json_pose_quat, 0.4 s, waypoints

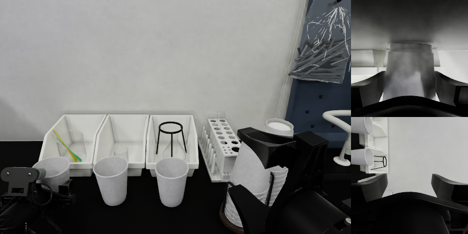R 327 -112 305, 93 36 0, 0 -1 100, 84. L 579 281 54, 97 -4 -25, 5 100 1, 74. Camera 96 -13 488, 90 -4 -44, -4 -100 2
{"right": {"position": [0.327, -0.112, 0.305], "rotation": [0.398, 0.402, 0.582, 0.584], "gripper": 0.084}, "left": {"position": [0.579, 0.281, 0.054], "rotation": [0.612, 0.024, 0.791, -0.009], "gripper": 0.074}}

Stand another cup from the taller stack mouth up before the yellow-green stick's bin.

{"right": {"gripper": 0.085}, "left": {"position": [0.582, 0.286, 0.052], "rotation": [0.623, 0.009, 0.782, -0.007], "gripper": 0.071}}
